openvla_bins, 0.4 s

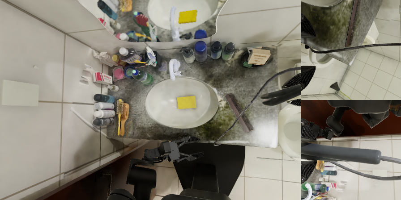R 364 -16 483, -86 27 44, -24 -96 13, 34. L 228 220 866, 98 -13 15, 18 87 -45, 51. Camera 982, -29 -5 -95

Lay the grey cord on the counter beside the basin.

128 128 128 128 128 128 0 177 123 136 132 128 128 111
